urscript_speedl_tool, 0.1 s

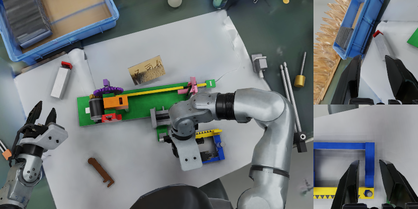R 74 791 5, 10 87 -49, -98 1 -19, 27. L -278 717 117, 9 37 92, 56 75 -36, 33. Camera 824, 0 98 18, 100 0 0

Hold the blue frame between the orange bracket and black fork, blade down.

speedl(in_tool([0.000, 0.001, 0.018, 0.00, 0.00, 0.00]), a=5) # right
rq_move(168) # right
speedl(in_tool([0.000, 0.000, 0.000, 0.00, 0.00, 0.00]), a=5) # left
rq_move(150) # left
